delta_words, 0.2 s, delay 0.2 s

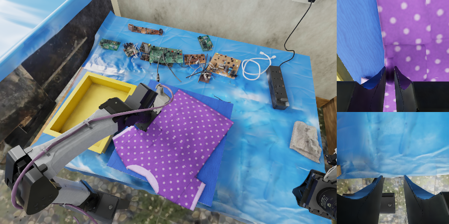R 382 553 36, 17 83 54, 95 1 -31, 30. L -85 660 303, 28 87 40, 72 8 -69, 12. Camera 814, 0 88 47, 100 0 0

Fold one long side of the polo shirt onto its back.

R right 0 tipaway 0 close 1 L right 36 up 78 near 18 tipaway 15 ccw 1 tipleft 8 close 12
